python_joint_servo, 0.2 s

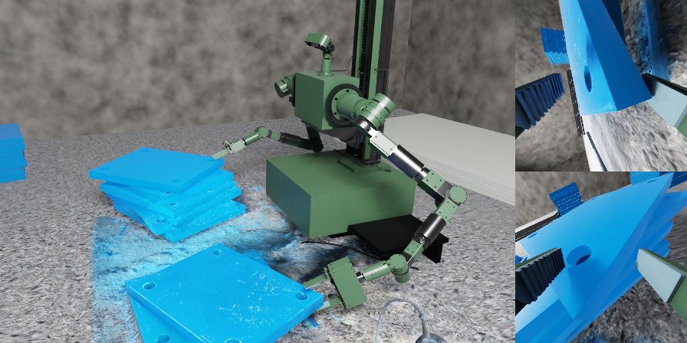R joints 70 -81 -74 -126 26 40 7, 397 -394 245, 93 1 -37, -11 -94 -31, 86. L joints -45 -51 73 -90 35 -31 23, 354 653 95, 86 -28 -42, -40 13 -91, 86. Camera 938 1742 965, -32 -88 -34, -94 34 0
right.servo_j([1.216, -1.419, -1.296, -2.201, 0.454, 0.702, 0.124])
right.gripper.move(0.086)
left.servo_j([-0.783, -0.899, 1.266, -1.568, 0.614, -0.548, 0.401])
left.gripper.move(0.086)

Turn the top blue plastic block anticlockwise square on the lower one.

left.servo_j([-0.783, -0.903, 1.266, -1.566, 0.615, -0.550, 0.405])
